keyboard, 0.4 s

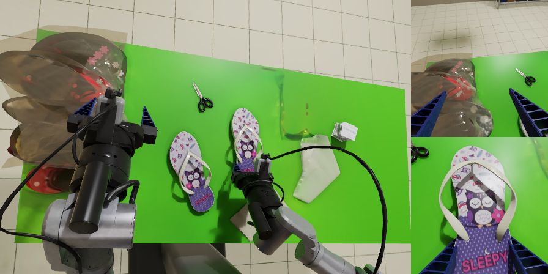R 369 870 25, 3 74 67, 100 -2 -2, 70. L -36 609 142, 9 57 81, 99 1 -12, 103. Camera 883, 25 96 12, 97 -25 0

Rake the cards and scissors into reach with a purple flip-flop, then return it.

R> a2 w1 z30
